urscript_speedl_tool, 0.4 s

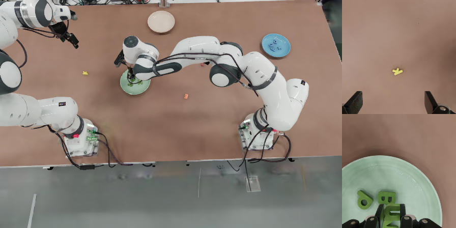R -232 1072 613, -13 99 5, 41 1 91, 23. L -555 868 689, 0 100 -1, 88 0 -47, 84. Camera 1122, 0 95 31, 100 0 0

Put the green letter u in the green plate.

speedl(in_tool([-0.007, 0.001, 0.038, 0.00, 0.00, 0.00]), a=5) # right
rq_move(254) # right
speedl(in_tool([0.000, 0.000, 0.000, 0.00, 0.00, 0.00]), a=5) # left
rq_move(0) # left
